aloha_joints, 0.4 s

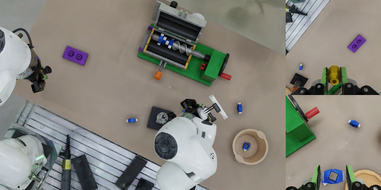R joints 23 -14 20 -137 -35 129 96, 434 -139 162, 48 -28 -83, -51 -86 -1, 43. L joints 0 -44 -6 -129 -5 85 -139, 303 356 344, 0 0 -100, 72 70 0, 23. Camera 275 16 1325, 10 5 -99, 44 -90 0
[-0.009, -0.776, -0.097, -2.250, -0.079, 1.490, -2.434, 0.26, 0.399, -0.242, 0.355, -2.387, -0.608, 2.251, 1.667, 0.49]

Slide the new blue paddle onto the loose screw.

[-0.009, -0.776, -0.097, -2.250, -0.079, 1.490, -2.434, 0.00, 0.442, -0.152, 0.476, -2.043, -0.519, 1.797, 1.860, 0.03]
